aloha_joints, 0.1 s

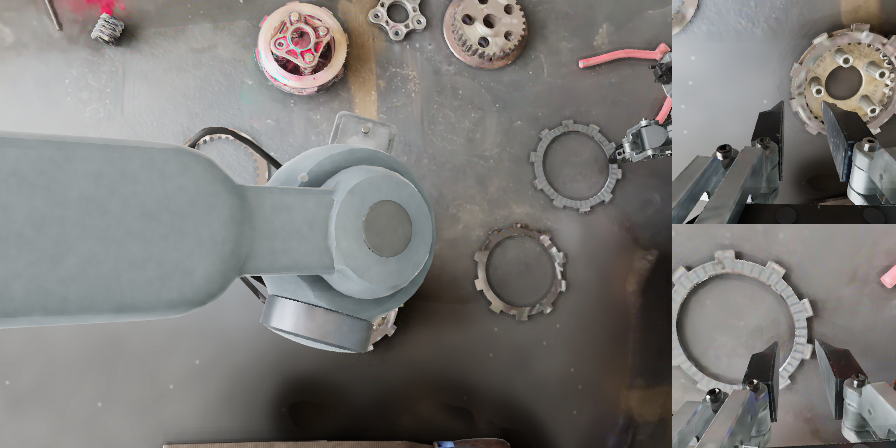R joints 4 74 -122 29 120 -37 -20, 548 -315 33, 0 0 -100, 37 -93 0, 25. L joints 15 -65 64 -90 -133 17 -68, 318 22 96, -2 -2 -100, -4 -100 2, 25. Camera 280 52 699, 15 -6 -99, 23 -97 10
[0.269, -1.136, 1.109, -1.567, -2.322, 0.304, -1.195, 0.24, 0.078, 1.293, -2.130, 0.500, 2.092, -0.637, -0.353, 0.25]

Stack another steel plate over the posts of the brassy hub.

[0.269, -1.081, 1.112, -1.575, -2.312, 0.325, -1.167, 0.25, 0.078, 1.293, -2.130, 0.500, 2.092, -0.637, -0.353, 0.25]
